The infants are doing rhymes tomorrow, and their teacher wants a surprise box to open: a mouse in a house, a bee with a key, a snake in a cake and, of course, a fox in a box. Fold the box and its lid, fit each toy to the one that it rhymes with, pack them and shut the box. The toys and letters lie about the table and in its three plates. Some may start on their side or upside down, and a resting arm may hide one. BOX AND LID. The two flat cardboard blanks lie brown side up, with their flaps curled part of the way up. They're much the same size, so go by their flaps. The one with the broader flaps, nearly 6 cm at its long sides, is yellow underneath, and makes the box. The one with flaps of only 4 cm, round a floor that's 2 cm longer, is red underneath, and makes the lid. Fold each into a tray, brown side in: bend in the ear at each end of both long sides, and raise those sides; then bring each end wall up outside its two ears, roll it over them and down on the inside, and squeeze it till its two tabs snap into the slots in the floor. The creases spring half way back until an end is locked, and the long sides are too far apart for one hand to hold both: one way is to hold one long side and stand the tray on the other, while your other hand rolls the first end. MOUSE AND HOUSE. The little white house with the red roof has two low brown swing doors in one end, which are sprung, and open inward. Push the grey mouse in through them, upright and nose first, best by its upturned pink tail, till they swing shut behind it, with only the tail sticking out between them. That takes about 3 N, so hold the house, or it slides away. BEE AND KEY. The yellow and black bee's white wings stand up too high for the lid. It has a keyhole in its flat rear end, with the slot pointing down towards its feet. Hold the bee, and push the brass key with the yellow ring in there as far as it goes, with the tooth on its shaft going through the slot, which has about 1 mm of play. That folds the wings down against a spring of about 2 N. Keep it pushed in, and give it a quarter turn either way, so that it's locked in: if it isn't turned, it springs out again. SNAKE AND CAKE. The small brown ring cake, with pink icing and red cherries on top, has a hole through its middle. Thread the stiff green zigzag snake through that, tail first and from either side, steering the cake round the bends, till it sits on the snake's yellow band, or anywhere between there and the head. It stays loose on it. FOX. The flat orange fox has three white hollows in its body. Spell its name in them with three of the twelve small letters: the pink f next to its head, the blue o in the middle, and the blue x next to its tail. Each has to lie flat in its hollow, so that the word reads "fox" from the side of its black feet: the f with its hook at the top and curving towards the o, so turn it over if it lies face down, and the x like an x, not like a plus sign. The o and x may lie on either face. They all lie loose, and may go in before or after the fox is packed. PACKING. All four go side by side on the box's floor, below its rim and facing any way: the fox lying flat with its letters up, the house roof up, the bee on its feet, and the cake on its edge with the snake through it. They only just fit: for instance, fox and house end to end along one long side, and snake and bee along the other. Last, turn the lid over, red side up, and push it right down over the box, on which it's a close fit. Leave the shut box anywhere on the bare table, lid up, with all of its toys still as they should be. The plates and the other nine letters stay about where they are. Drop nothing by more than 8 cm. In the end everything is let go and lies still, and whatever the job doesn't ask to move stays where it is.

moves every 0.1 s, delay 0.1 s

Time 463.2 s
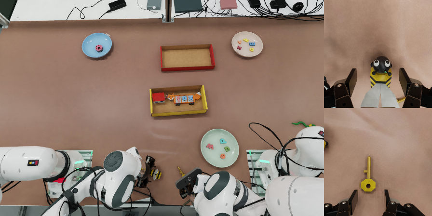C570 R527726239483594528584499554049e602570240 L483726246528595486534504594069e396587200

R491509505 L502502505504503499500
R494507503 L502502504503502499500
R496504501 L501501503
L501501502
R500498499
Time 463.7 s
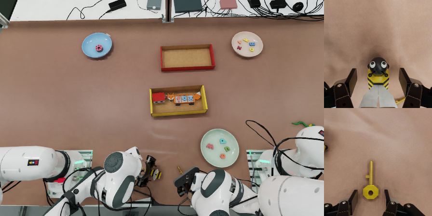C570 R525729241482594529584500554049e599572239 L483727247529595488536501593069e396588199

R501497499
R502497499
R502498499
R502498499
R502498499
R502498499
R502498499
R502498499
R502498499500500500460 L500499499500500500460
R502498499500500500460 L500499499500500500460
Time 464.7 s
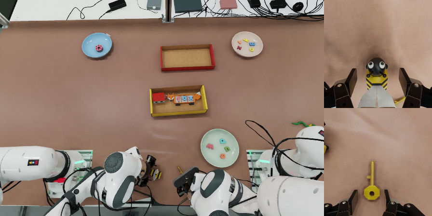C570 R524729241482594529584500554048e598572239 L483727247529595489536500593069e396589198

R503498499500500499460 L500499499500500500460
R503499500500500499470 L499499499500500500460
R503499500500500499472 L499499499500500500463
R503500500501500499472 L499499499500500500465
R502500500501500499472 L499499499500500500465
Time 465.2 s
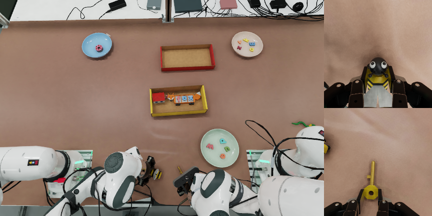C570 R524728240481594528584500554027e599572239 L484727247529595489536500593035e396589198

L499499499500500500465
hold
hold
hold
hold
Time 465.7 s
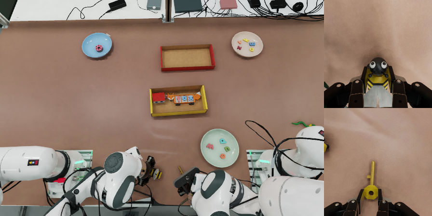C570 R525728240482594529584499554027e599572239 L484727247529595489536500593035e396589198

L499499498
L499499498
hold
hold
hold
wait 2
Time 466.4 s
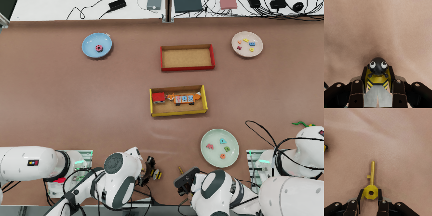C570 R525728240482594529585499553027e599572239 L484727247529595489537499593035e396589198

R499500500500500500514
R499500500500500500510
R499500500500500500510
hold
hold
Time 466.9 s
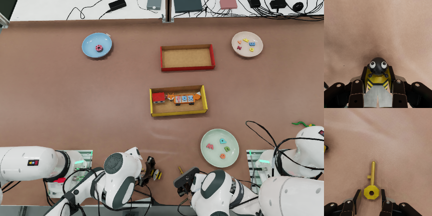C570 R525728240482594529585499553037e599572239 L484727247529595489537500593035e396588198

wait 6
R499501503
R497501505
R496501506
R496501506500500500462
R497501506500500500462
R497502506500500500465
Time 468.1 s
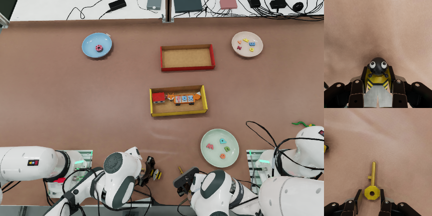C570 R524728241482594529584499554031e599572239 L483727247529595489536500593035e396588199

R497502506500500500472
R497502506500500500472
R498502504500500501472
R498502501
R499502499
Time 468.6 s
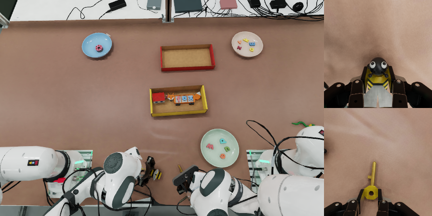C570 R524728242483594529585499553027e599572240 L483727247529595489536500593035e396588198

R499502498
R499502498
R499502499
R499502499
hold
R501502499
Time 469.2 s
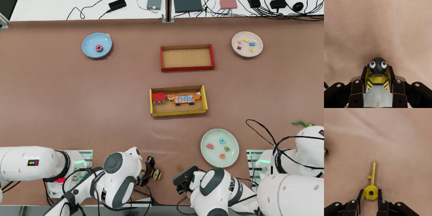C570 R524728242482594529584500554027e598572240 L483727247529595489536500593035e396588198

R501502499
R501502499
R501502499
R501502499
hold
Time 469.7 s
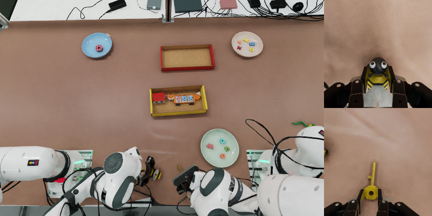C570 R523728242482594529584500554027e598572239 L483727247529595489536500593035e396588199

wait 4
R501501499500500499514
R501501499500500499514
R501501499500500499514
R500501499500500499507
R498498498
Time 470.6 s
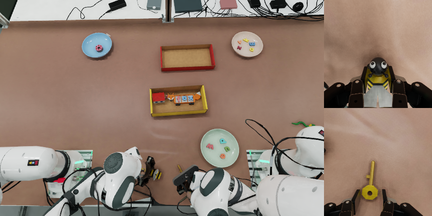C570 R524729243482594529584499554041e598573239 L483727247529595489536500593035e396588199

R498495498
R499496500
R500496501
R501497502
R501497502
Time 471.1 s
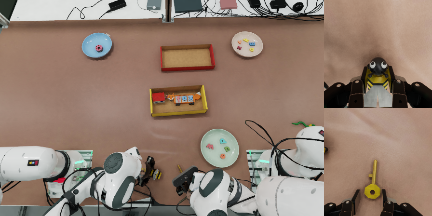C570 R523729241482594529585500553041e598573238 L483727247529595489536500593035e396588199

R502497503
R501497503
R501496502
R501496501
R501497500
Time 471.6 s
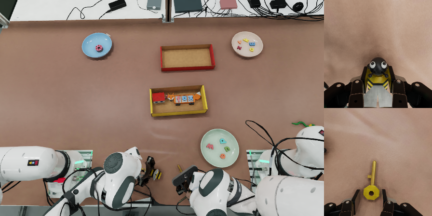C570 R523729242483594530585499553041e597573239 L483727247529595489536500593035e396588199

R500498502
R499499505
R499500505
R499501504
R500501502
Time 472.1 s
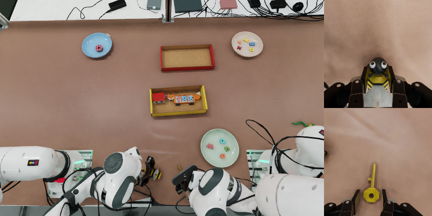C570 R523728243482594530584499554041e598572240 L483727247529595489536500593035e396588199

hold
hold
hold
R500501499499500501460
R500501499499500501460
R500501499499500501461
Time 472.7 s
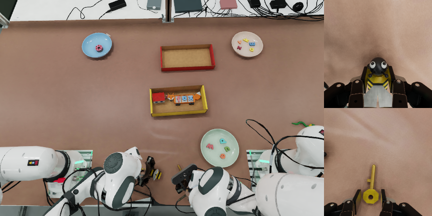C570 R523728244483594530584499553033e598572240 L483727247529595489536500593035e396588199

R500501499499500501472
R500501499499500500472
R501501500500500500472
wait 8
R501486501 L500485500
R500471501 L500470500
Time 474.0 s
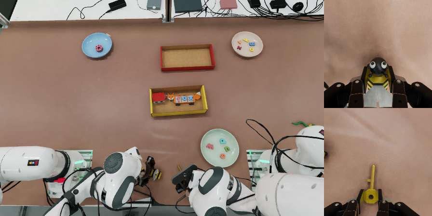C570 R523728243482594529584499554028e598572240 L483726247529595489536500593035e395587199

R500456501 L500458499
R501444501 L497452496
R503431501 L495443497497499500490e458457540
R506422501501498499490 L494436500496498500490e451464536
R510429508505492498490 L504441518493492500490
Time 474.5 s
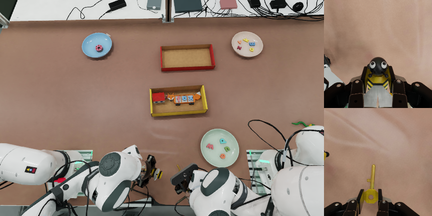C570 R521717244482594530585500553028e606567245 L485711248529595492536497593035e385581202

R513439515510487498490 L512451533490487500490
R516455525516481498490 L519462551488483501490
R516466532520477498490 L524467562487481501490
R517471541526472495490 L527466566486479500490
R517469548531468494490 L529465568485478500490
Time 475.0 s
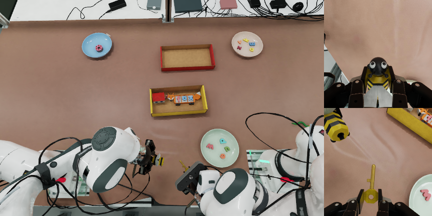C570 R526697251477589540572488568028e624561258 L488690264530595488517507598035e381574212

R517466553535467492490 L528463567484478500490
R517463554537467491490 L527461566483478500490
R518461555539469488490 L542469552486484499490
R518460555540471487490 L557477538489489499490
R518459555541473485490 L551486518492495498490
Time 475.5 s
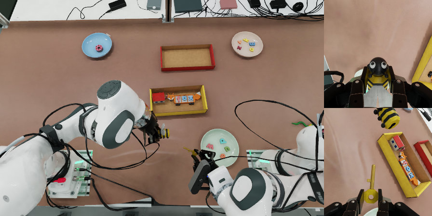C570 R533689271466569564536446576028e633560263 L495678289532593484489521597035e393569223

R517459555541475484490 L540490506494499497490
R516458555542478482490 L526492502496500496490e504492529
R515458554543480482490 L516495501498500497490
R492463540535485486490 L512496501
R469469525527489490490 L512496501
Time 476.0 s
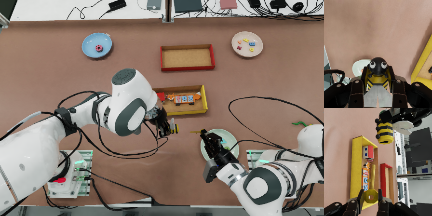C570 R542680291457540581498410543028e639559265 L504676292533592480486526595035e399566234

R465475511517494495490 L510496501
R469482505511497498490 L507497502
R477487502507498500490 L504499503
R482489501506498501490 L501500502
R484488502505499501490
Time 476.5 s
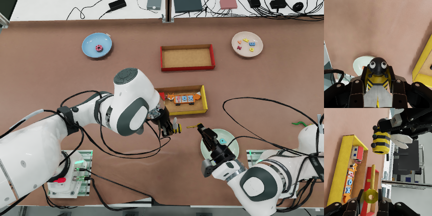C570 R537676295455531583489405530028e636559263 L506675292535591479486527595035e399566236

R485487502505499501490
R487489502504499501490
R491494501
R496498501
hold
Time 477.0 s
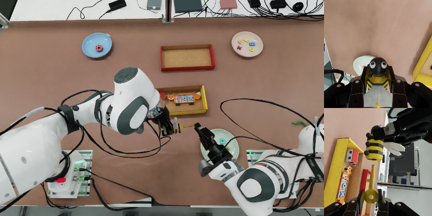C570 R533673296453528584489404526028e634559262 L506675292535591479486528595035e399565237

hold
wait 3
L500500501
L502500501500499501490
L503501502500498501490
L505500502499497501490
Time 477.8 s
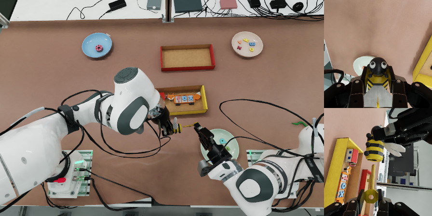C570 R533673296453527584489404525028e633559261 L506675292535591479486527595035e399565237

L504500503499496501490
L503499503499497501490
L502499503499497501490
L502499502499497501490
L502499502498497501490
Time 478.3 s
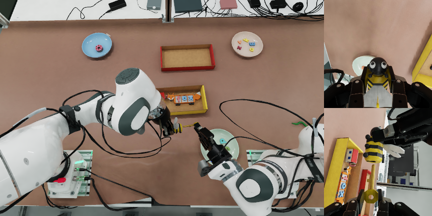C570 R533673296453527584489404525028e633559261 L507675292534592480485527595035e400565237

L501499501
hold
hold
hold
L500500498
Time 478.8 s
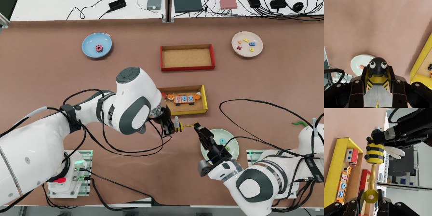C570 R533673296453527584489404525028e633559261 L508675293534592480482527595035e400566238

hold
hold
hold
hold
hold
hold
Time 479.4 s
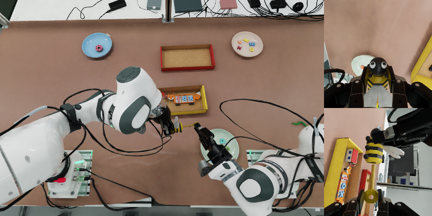C570 R533673296453527584489404525028e634559262 L508675293534592479483528594035e400565238

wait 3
L502500500
L504500501
L506500501
L507500502
L508500502
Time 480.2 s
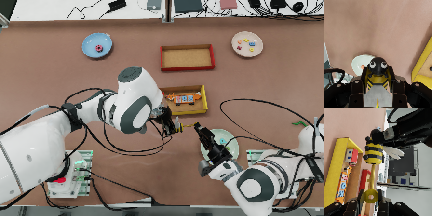C570 R533673296453527584489404525028e634559262 L508675293534592479483528594035e401565239

L508500502
L508500502
L509500502
L509500502
L509500502
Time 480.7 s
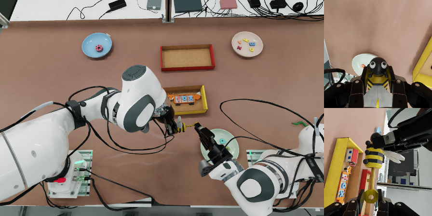C570 R534673296453527584489404525028e634559262 L511675293533592478483529594035e402565241

L507500502
L504501502
L503501502
L502501501
L502501501
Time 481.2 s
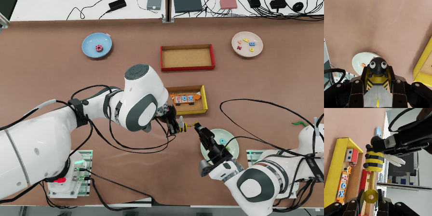C570 R534673296453527584489404525028e634559262 L512675293533592478483529594035e403565242

L501502501
hold
hold
L498502500
L498502500
